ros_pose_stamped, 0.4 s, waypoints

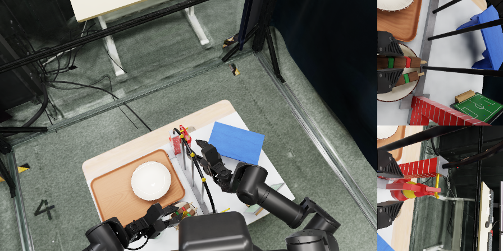R 497 -10 168, 75 41 -51, 48 -88 0, 40. L 244 87 96, 35 -61 -71, -87 -50 0, 22. Camera 17 39 1359, 44 -3 -90, -11 -99 -2
right_pose: {position: {x: 0.4973, y: -0.0099, z: 0.1685}, orientation: {x: -0.842, y: -0.216, z: -0.479, w: 0.121}}
right_gripper: {position: 0.0399}
left_pose: {position: {x: 0.2440, y: 0.0868, z: 0.0959}, orientation: {x: 0.801, y: -0.462, z: 0.331, w: 0.192}}
left_gripper: {position: 0.0216}

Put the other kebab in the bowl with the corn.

right_pose: {position: {x: 0.4976, y: -0.0098, z: 0.1690}, orientation: {x: -0.843, y: -0.216, z: -0.478, w: 0.121}}
right_gripper: {position: 0.0403}
left_pose: {position: {x: 0.2438, y: 0.0868, z: 0.0835}, orientation: {x: 0.804, y: -0.460, z: 0.326, w: 0.189}}
left_gripper: {position: 0.0359}
